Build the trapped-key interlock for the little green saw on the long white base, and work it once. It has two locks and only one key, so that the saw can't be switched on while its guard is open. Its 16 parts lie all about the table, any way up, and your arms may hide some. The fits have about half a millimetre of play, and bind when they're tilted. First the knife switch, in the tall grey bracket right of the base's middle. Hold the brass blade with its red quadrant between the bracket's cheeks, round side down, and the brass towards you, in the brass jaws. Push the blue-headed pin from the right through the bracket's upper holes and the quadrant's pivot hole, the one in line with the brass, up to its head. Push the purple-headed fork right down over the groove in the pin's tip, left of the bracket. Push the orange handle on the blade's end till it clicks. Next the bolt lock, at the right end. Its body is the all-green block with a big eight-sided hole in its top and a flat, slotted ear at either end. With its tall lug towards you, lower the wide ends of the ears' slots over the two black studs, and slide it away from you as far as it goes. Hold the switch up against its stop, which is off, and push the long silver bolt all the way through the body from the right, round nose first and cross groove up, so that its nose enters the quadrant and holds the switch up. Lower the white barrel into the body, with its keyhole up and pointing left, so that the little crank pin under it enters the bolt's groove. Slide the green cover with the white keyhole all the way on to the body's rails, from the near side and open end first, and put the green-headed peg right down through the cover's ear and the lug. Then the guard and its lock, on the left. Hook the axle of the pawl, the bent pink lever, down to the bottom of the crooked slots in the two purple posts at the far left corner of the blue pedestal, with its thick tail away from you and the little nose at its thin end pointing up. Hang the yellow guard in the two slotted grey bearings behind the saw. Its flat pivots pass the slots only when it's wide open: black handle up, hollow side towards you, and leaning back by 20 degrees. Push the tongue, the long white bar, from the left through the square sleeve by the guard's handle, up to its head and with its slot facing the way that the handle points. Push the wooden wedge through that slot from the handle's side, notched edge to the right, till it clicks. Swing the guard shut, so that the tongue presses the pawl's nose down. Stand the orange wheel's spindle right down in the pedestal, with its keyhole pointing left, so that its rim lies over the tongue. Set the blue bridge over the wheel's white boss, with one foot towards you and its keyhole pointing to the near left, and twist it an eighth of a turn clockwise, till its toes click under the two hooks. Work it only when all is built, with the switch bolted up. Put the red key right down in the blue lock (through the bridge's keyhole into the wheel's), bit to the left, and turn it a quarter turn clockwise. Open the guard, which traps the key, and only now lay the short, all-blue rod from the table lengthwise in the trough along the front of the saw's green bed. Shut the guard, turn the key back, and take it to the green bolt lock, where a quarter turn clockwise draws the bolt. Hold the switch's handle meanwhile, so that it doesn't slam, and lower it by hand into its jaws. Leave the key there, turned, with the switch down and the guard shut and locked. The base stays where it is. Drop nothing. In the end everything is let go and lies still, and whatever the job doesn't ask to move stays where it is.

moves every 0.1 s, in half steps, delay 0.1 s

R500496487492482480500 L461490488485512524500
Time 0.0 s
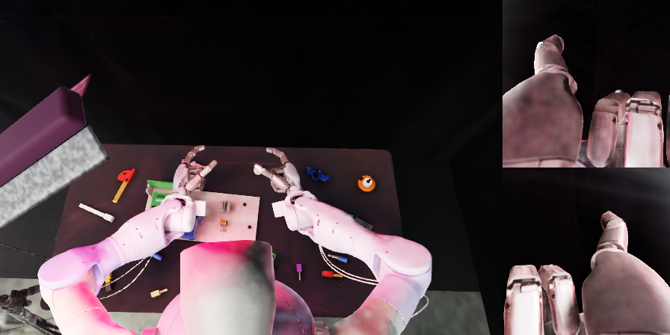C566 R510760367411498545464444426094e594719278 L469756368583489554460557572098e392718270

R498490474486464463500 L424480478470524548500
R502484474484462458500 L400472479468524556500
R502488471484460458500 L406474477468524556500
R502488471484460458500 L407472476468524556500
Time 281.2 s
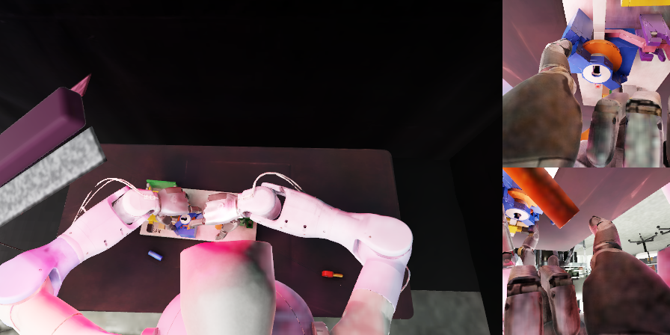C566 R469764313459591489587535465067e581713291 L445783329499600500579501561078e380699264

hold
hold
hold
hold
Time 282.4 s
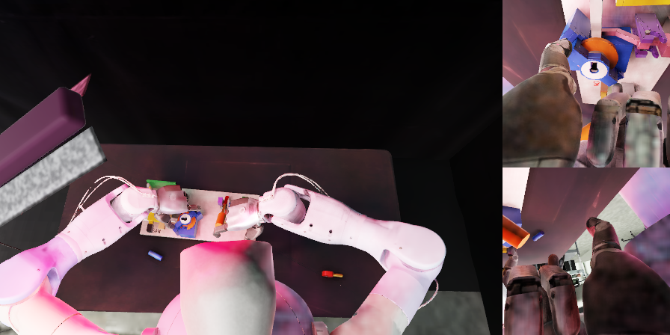C566 R490760305473593477589516457059e596706282 L444781330499600500579500561078e380697264

R605502499484522492492e560466437 L499490502e502480505
R604506505487526495494e556470432 L501486503
R604512512489530499492 L503486499
R603518516490532502495 L505486498500502500500
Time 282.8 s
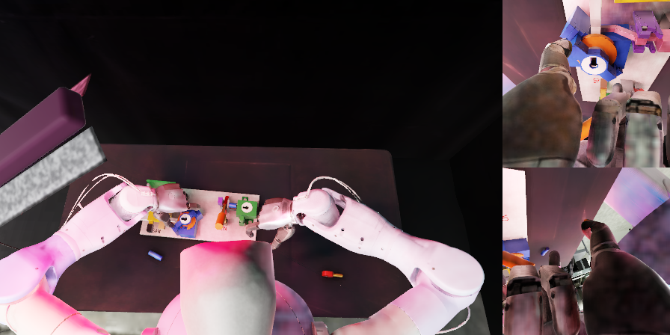C566 R513761305473592472581505441048e608700267 L444779330499600500579500561078e380695265

R601524515493536505493 L507484499499504497500
R602528513494538508495 L505484498
R601534506496538507493 L504484500
R598536498498538508500 L505484498500502500500e502480505
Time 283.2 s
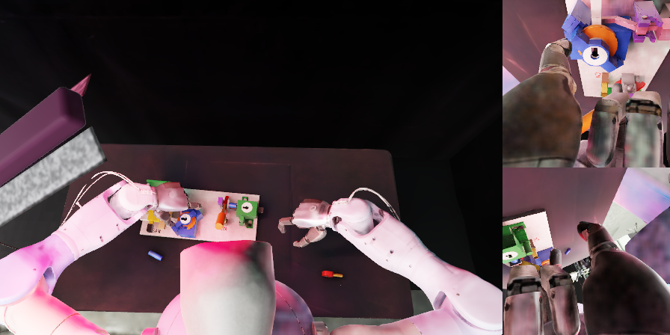C566 R534766308462589475562505422037e616698251 L445776330501600500580500560078e380694265

R597540488496540507494 L502490501e503480506
R596542481496540507500 L498494504
R591544469498540508500 L495502502
R586546457498540508500 L493506501500498500500
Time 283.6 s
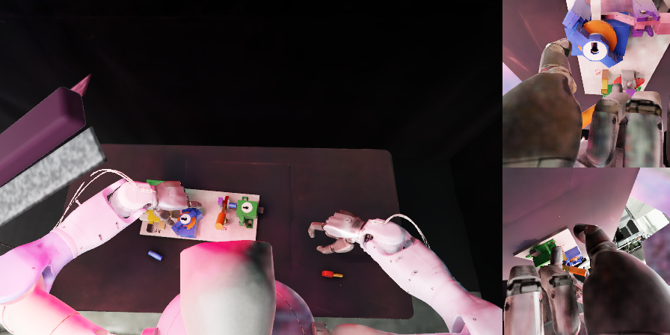C566 R554775305451586486536506407030e619694236 L446774330501600500581499559078e380691265

R577544444495542509500 L491506500
R569542434494544508500 L490506502501498503500
R559540423494546508500 L490508502e503486506
R549536415493546510500 L490508502499498502500e503486506
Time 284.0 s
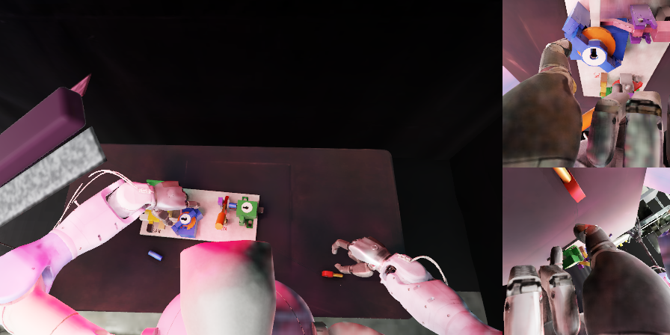C566 R570784292444583500505504400030e619690225 L444775331500600500580500560078e380691265

R526520450494526506500 L496502503
R508504489497506501500
hold
hold
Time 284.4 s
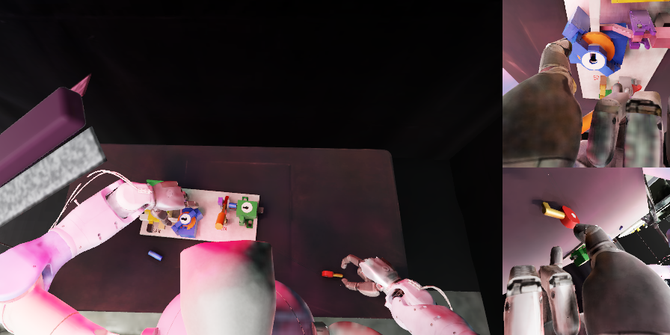C566 R574788284441581507489500401030e619687221 L443776331499600500580500561078e380690266

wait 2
R492528503
R483554502501498498500
R479558500
R481554501
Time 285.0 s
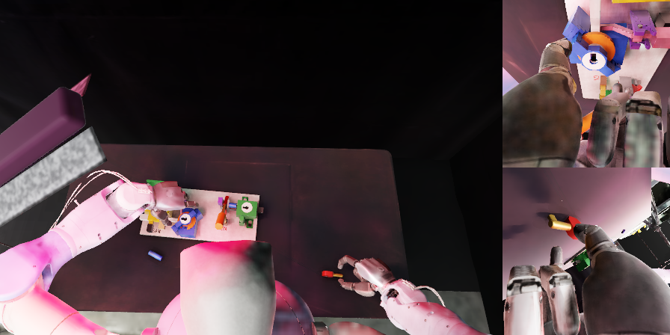C566 R572795284442581507490501401030e619691226 L443776331499600500580501561078e380690266

R487530502500500500490
R493506501500500500490
R497498501500500500489
R496500503500500500494
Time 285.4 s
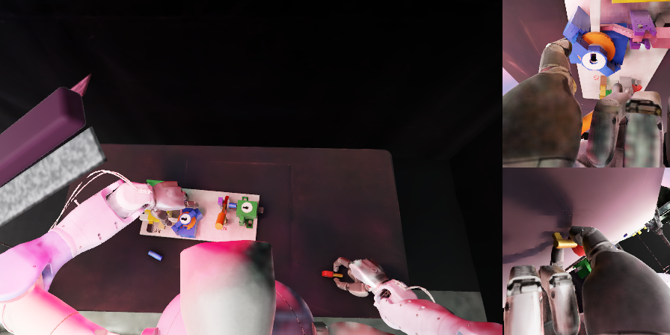C566 R570800284442581507490501401017e619695232 L443776331499600500580501561078e380690266

R497500501500500500485
R498500499500500500488
R500500500500500500494
R500500500500500500494
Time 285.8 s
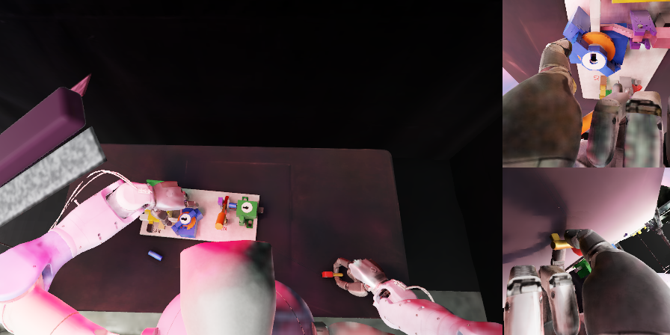C566 R570800284442581507490501401008e619694232 L443776331499600500580501561078e380690266

R500500500500500500494
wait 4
R493472505499498502494 L516484499494490494494
R484444509501498503494 L534468500489482490494
R454440528502494510494 L539464503488480489491
R427446540501490516494 L538464500488480489494
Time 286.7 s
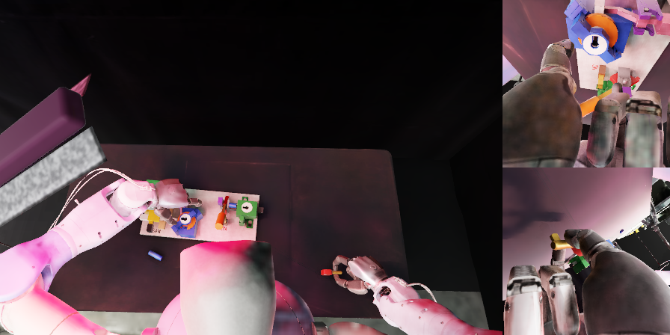C566 R566792286440580505492501400008e619692228 L448772331505600494574500567071e380689266

R411450544504490518494 L538464500488480489491
R410454543504492518494 L538464500486480488493
R406460541503492520494 L540464501486482488490
R404464540504494522494 L540464501488482489494
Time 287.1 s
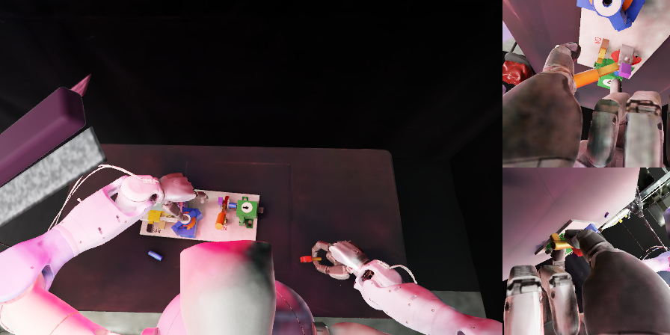C566 R548782295429571503498502400008e619695233 L456764331515598485563502578057e381689267

R402464541505498525494 L540464501489480487491
R401466538504500527494 L538464500489480487494
R401466538501504528494 L538464500486480488492
R401466538500508530494 L538464500486480488494
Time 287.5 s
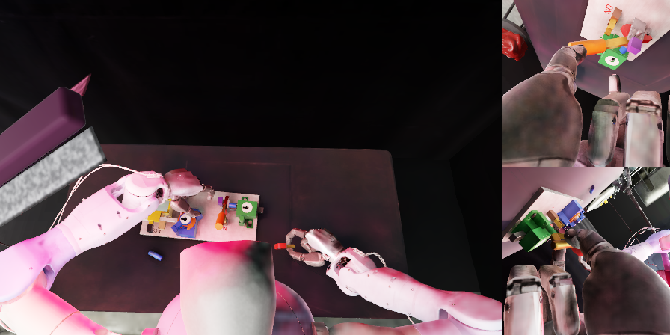C566 R527774304417556504498504400008e617702247 L465756331527594479551505586043e381688267

R401464538497510535494 L539464498488480489492
R403464539495512536494 L539464498488480489495
R408460542493516539494 L540464501486482488500
R412456546491520543494 L540466501486482488500
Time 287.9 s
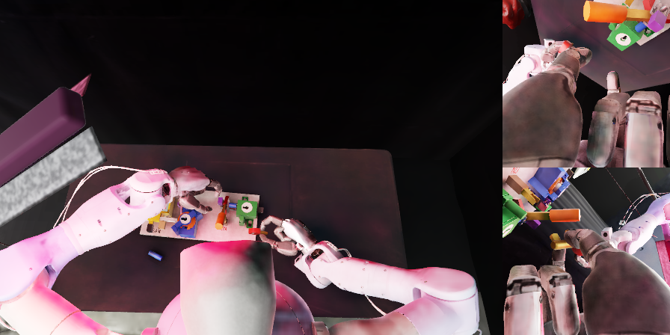C566 R506766313406533511488500401008e609712260 L473748331538589475537510592032e382688268

R421452556485524549494 L539466498488480489500
R431446563483526554494e443594506 L538464500488480489500
R463468537490516531494e466562491 L522478500493488492500
R490494506496504507494 L506494501
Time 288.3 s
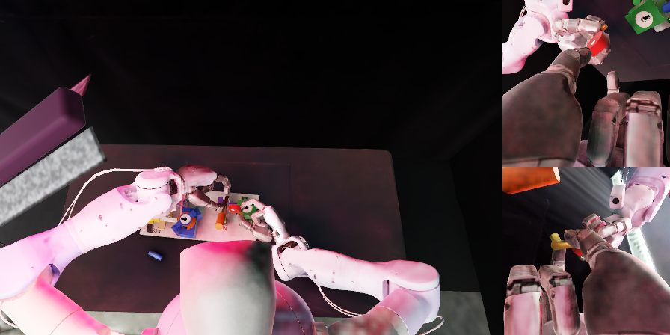C566 R491756324403502526474484405008e599727266 L481742330549583473526516595032e383688270

hold
hold
hold
L510514494504498502500
L521528486504498505500
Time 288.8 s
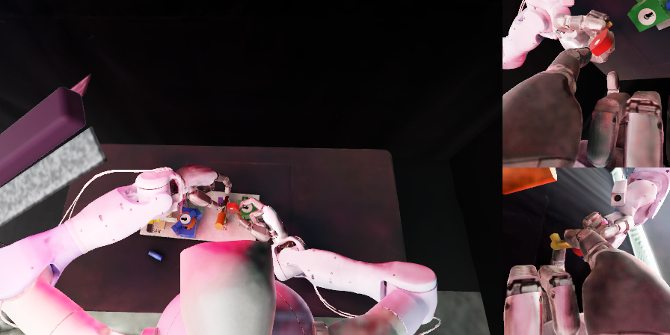C566 R491756325404501527474483405008e598728266 L482742330549583474525516596032e383688270

L522532484
L520528488502498501500
L516528491
L515526492
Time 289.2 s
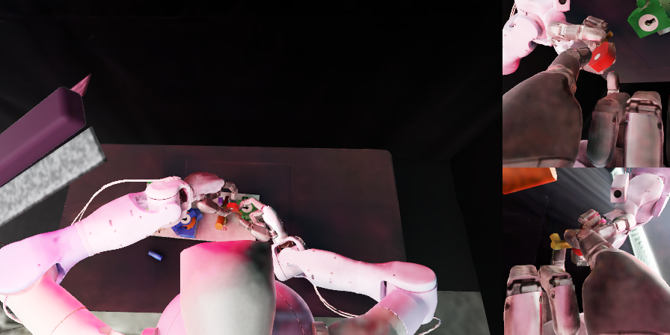C566 R491756325404501527473483405008e598728266 L486748328548584476523514596032e385690272

L511514497500500500490
L507504499500500500490
L504502500500500500491
L504500500500500500495
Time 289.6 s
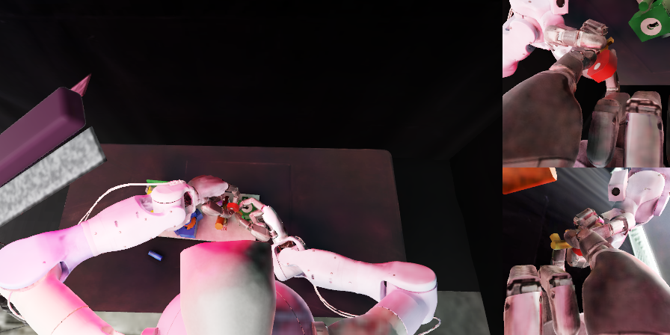C566 R491756325404501527473483405008e598728266 L488751327548584476523515596020e386691274

L502500501500500500483
L502500501500500500485
L500500500502500501490
L500500500502500501490
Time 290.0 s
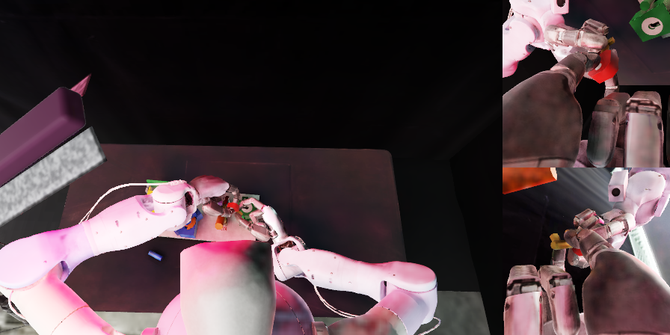C566 R491756325404501527473483405008e598728266 L488751327548584476523515596012e386691274

L500500500500500500490
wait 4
R500500500500500500514
R500500500500500500507
R500500500500500500505
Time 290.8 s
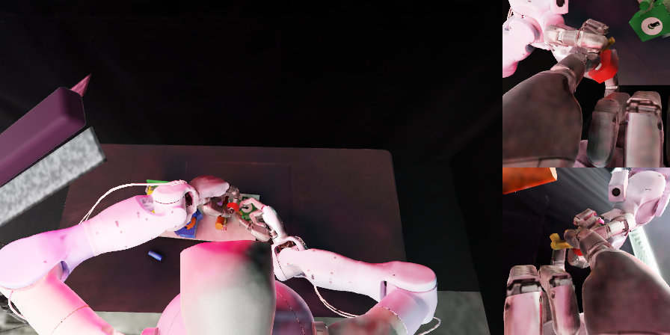C566 R491756325404501527473483405010e598728266 L488751327548584476523514596012e386691274

hold
hold
hold
R500502500500500500512
R503504499500500500512
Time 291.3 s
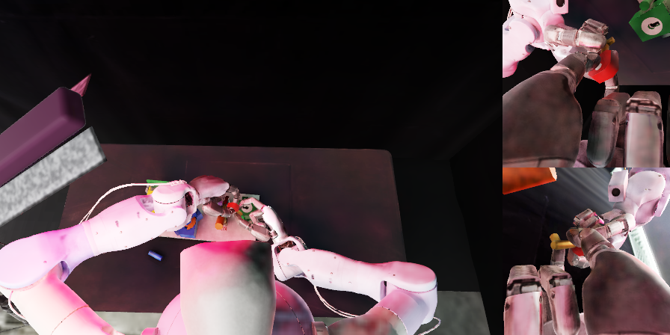C566 R491756325404501527473483405015e598729265 L488751327548584476523514596012e386691274

R503504499500500500507
R503504499e501520476
R520502492e513516462
R540504489
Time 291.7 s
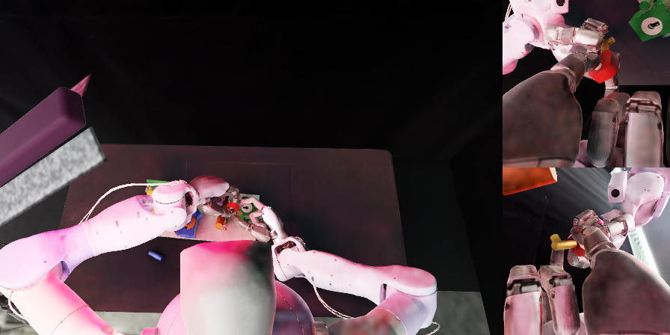C566 R492756324404501527474483405023e599730263 L488751327548584476523514596012e386691274

R547502489
R547500489
R528500494e514498473
R507502499e502508483
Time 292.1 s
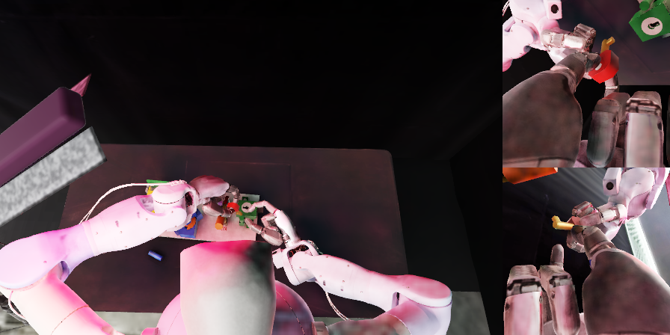C566 R500756322404501527474483405023e604728257 L488751327548584476523514596012e386691274

hold
hold
hold
R486468470512476490508 L481500501503500508490
R473436440525454479508 L463502501504498514490
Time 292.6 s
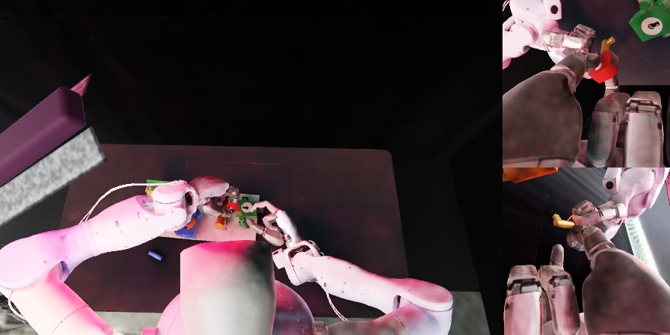C566 R500755320403502523477485404024e605727255 L488751327547585476523514596012e386691273

R461440437532452469512 L459502501506498514490
R449454434534454466509 L457502500506498514490
R441472440539458464512 L457504500506498514490
R439488448542462463509 L459506501506498514490
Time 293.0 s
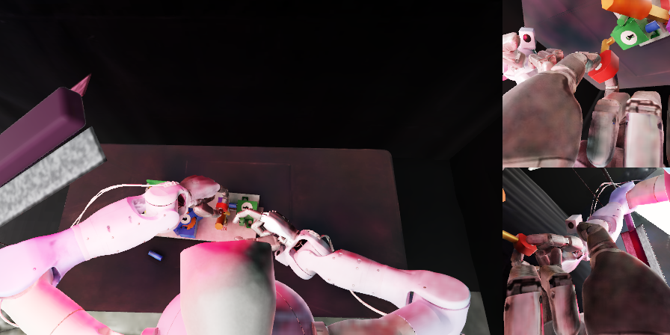C566 R490744306403523491512510401038e608718259 L479751327538590481520512597012e383689270

R438504458545466463511 L459508501506498514490
R441516466546468463508 L459512501505498516490
R447530476549472463510 L461512502505498516490
R453540486551474464507 L461512502506498514490
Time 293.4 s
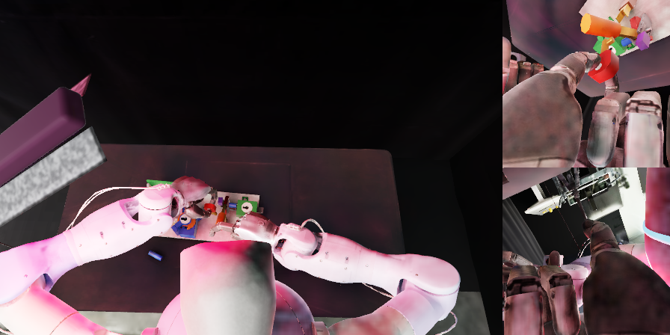C566 R478747298418555482542535416052e603717268 L470753327527595485517510598012e380687266

R459548496551474464509 L462516500506496514490
R464552504553476464507 L462520498504496514490
R471556512554476467509 L462520498505498512490
R474558520554476467506 L463520501505498512490
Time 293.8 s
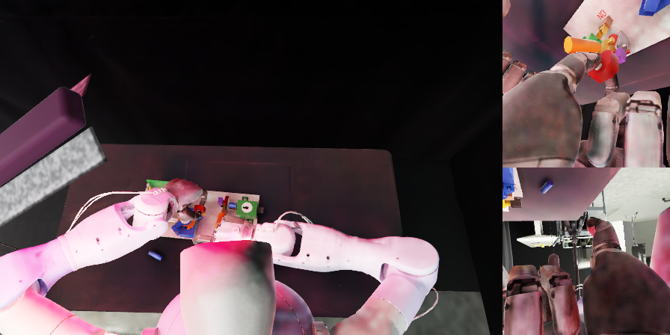C566 R470758297440580495567548444062e594716280 L462757327518598490514508599012e378687263

R474558527555476468500 L463522501504498514490
R476558533557476469500 L464524499504498514490
R472554535556474471500 L466524500505498512490
R467550537557472474500e422454554 L466526500505498512490
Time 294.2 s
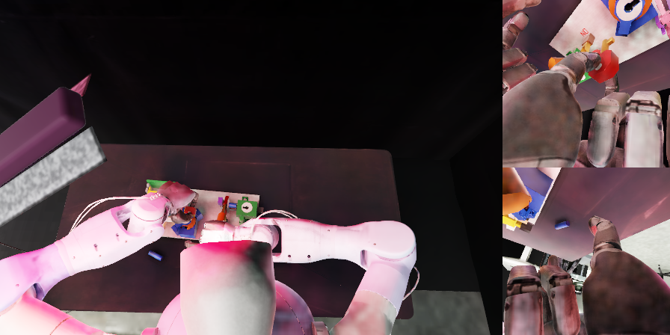C566 R465771304459588523586546478066e581713290 L454762327508599494512505599012e377688261

R458546537557472478500e389406568 L467526498504498514490
R449540536558470481500 L467526498504498514490
R467522519535482489500 L482516500502500505490
R490504502508494497500e469476506 L496504500
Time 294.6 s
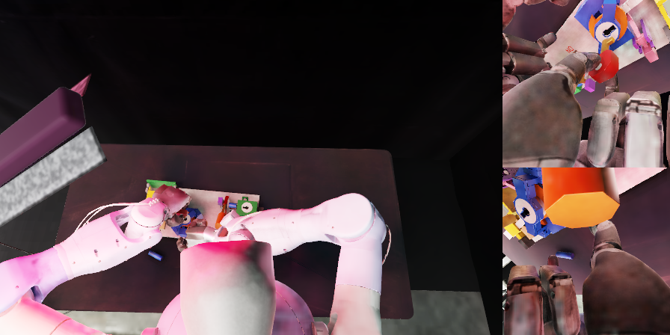C566 R457780312465580549593534512066e561698301 L448767327500600497511503599012e376688259

Re493490501
hold
hold
hold
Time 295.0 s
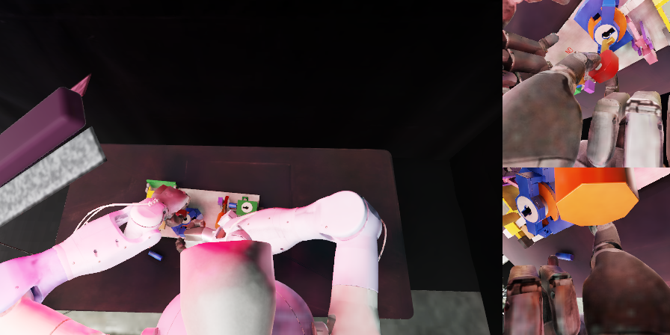C566 R456781312465579550593533514066e558696301 L447767327500600497511503599012e376688259

L500512500501500498491
L500524500503500495491
L499518497
L499506497
hold
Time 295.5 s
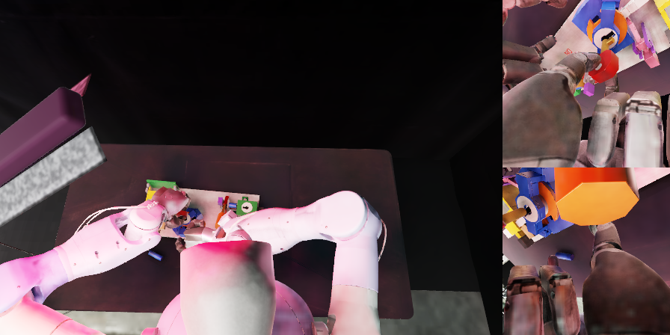C566 R456781312465579550593533514066e558696301 L447770327502600498511502599012e376689259

hold
hold
L503500499
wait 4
L500502500
L500504500
L500506500
L499508502
L497508501
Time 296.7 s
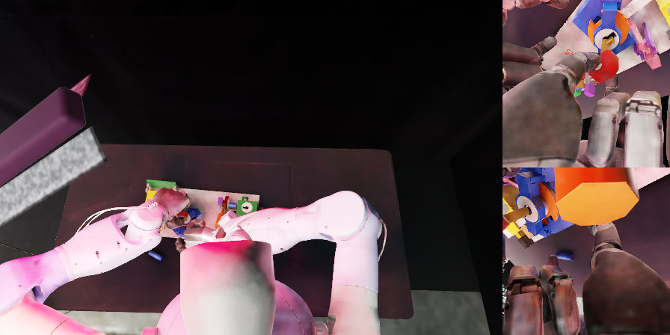C566 R456781312465579550593533514066e558696301 L447771327502600498511502599012e376690259

L498506499
L500506500
L500506500
L500506500
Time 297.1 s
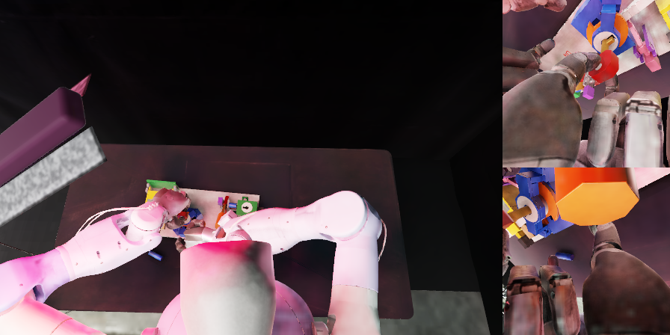C566 R456781312465579550593533514066e558696301 L447772327502600498511502599012e376690260

L500508500
L500508500
L499506502
L500506500
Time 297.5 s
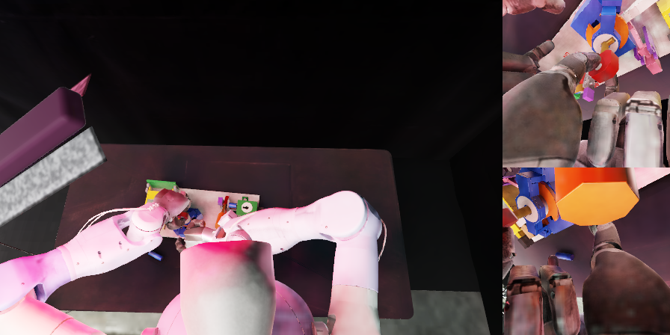C566 R456781312465579550593533514066e558696301 L447773327502600498511502599012e377690260

L500508500
L500508500
L500506500
L500506500
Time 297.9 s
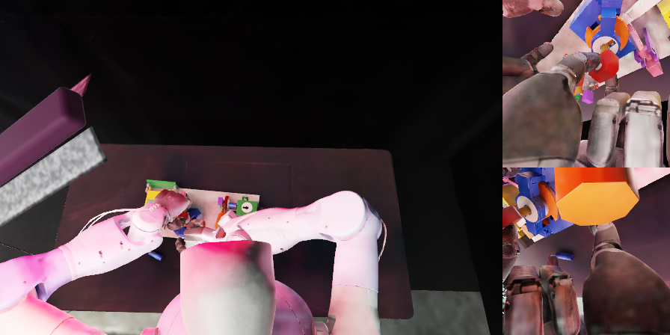C566 R456781312465579550593533514066e558696301 L447775327502600498511502599012e377691260

L500504500
L500502500
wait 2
R524486476483502507500
R549470454463504514500
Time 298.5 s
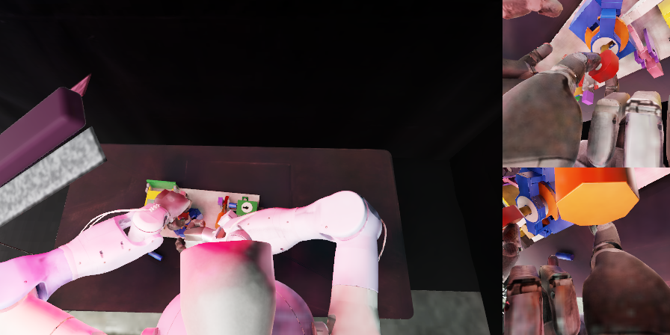C566 R457780311464580548593534513066e559695301 L447775327502600498511502599012e377691261

R561466453458506516500e569466485
R559466452458506516500e562464481
R534480475477504510500
R509496496
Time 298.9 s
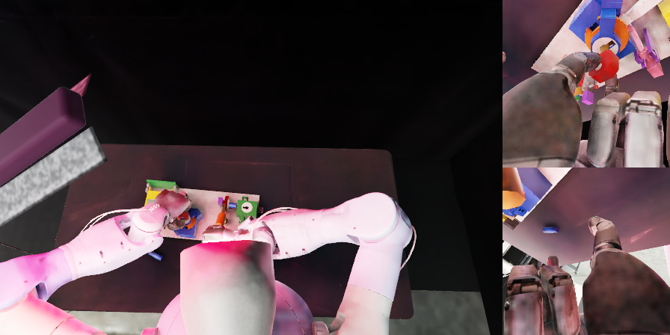C566 R468774301456586525589546498066e572690298 L447775327502600498511502599012e377691261

hold
hold
L497500501500506500491
L497500501500512500491
L498500499500526500491
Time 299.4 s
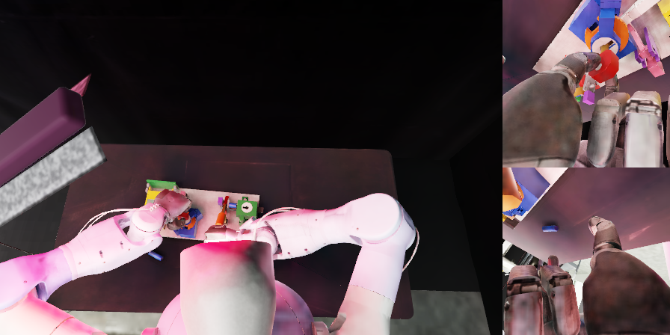C566 R468773301455586525588547497066e573690297 L447775327502600498514501599012e377691261

L498500499500538500491
L500500500500550500491
L500500500500560500491
L500500500499566502491
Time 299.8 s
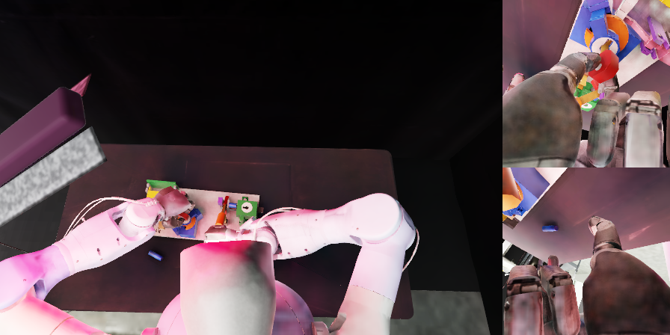C566 R468773301455586525588547497066e573690297 L447775327502600498545501589012e378689261

L500500500499570502491
L500500500508572506491
L500500500518572514491
L499500502522568514491
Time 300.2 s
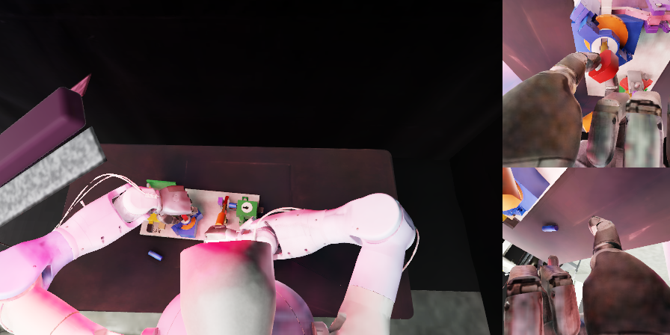C566 R468773301455586525588547497066e573690297 L448775327497600501584502554012e381687267

L498500504522564509491
L498500504518558505491e525468529
L498500504514552503491e533454536
L496500503512546504491
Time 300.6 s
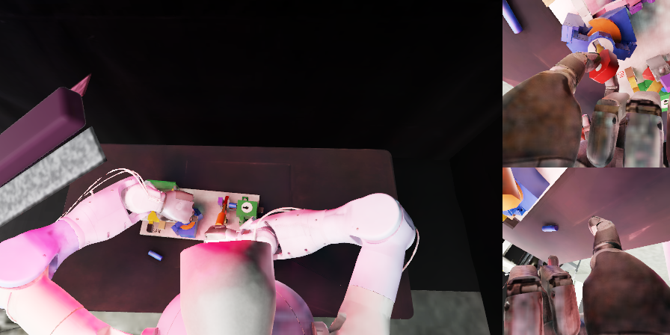C566 R468773301455586525588547497066e573690297 L448775327497598517599501510012e386683273

L496500503508540502491
L498500504504522500491e522476518
hold
hold
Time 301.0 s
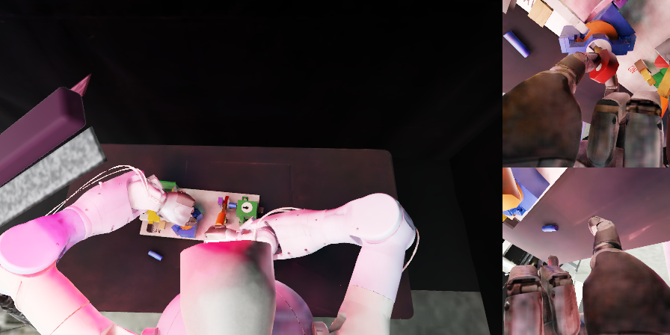C566 R468773301455586525588547497066e573690297 L448775327501598522599502487012e391677277

hold
hold
L499500502502498501514
L499500502502498501506
hold
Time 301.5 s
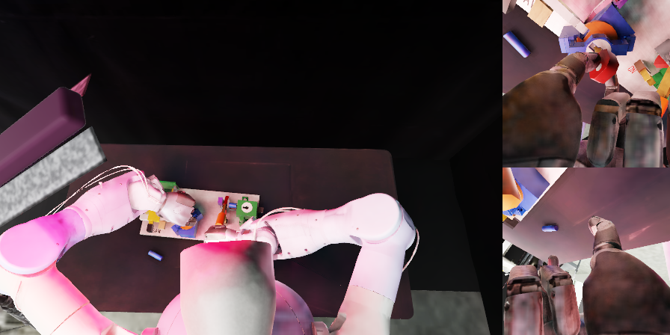C566 R468773301455586525588547497066e573690297 L448775327501597523599502488014e391677277

hold
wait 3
L499498502500500500514
L498496504500500500514
L500496504500500500507e519476512
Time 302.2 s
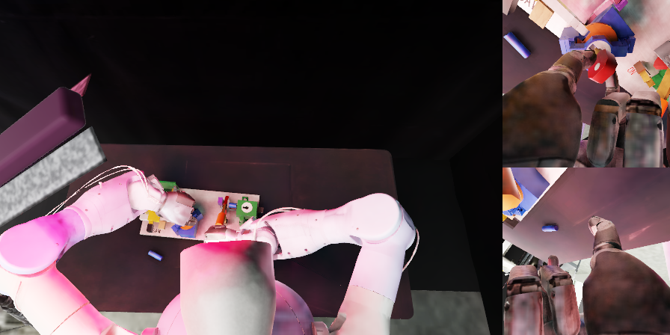C566 R468773301455586525588547497066e573690297 L448775327500597523599503488024e391677278

L501498503e526470516
hold
hold
hold
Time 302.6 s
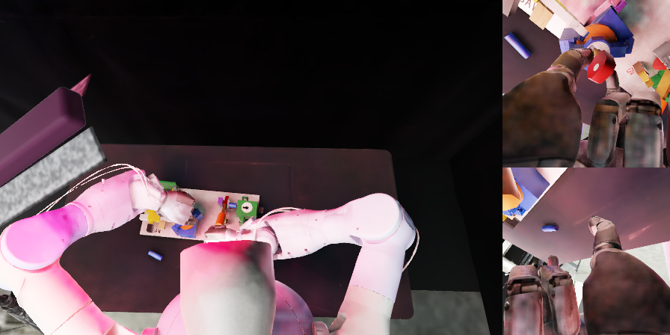C566 R468773301455586525588547497066e573690297 L448775328500597523599503488027e394673279

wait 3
L496498498500500500495
L493496496500500500495
L493500496500500500491e517478507
L497502496500500500493e527472514
